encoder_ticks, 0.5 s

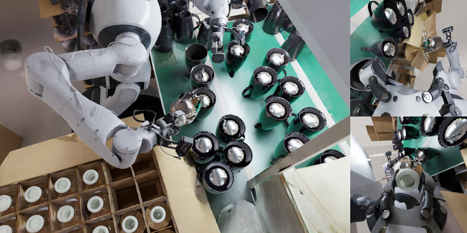R joints -20 62 8 -111 84 -11 75, 173 -472 423, 69 56 -45, -32 -32 -89, 60. L joints 19 -70 -27 -91 -34 18 -49, 370 -155 361, -14 -91 -39, -34 -33 88, 120. Camera 129 -823 1147, 4 45 -89, 100 -8 0
1818,2750,2142,783,3002,1921,2896,60,2268,1254,1742,1009,1658,2253,1487,120

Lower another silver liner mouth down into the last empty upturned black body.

1861,2574,2102,786,3051,1879,2836,19,2350,1230,1691,1019,1586,2233,1553,121
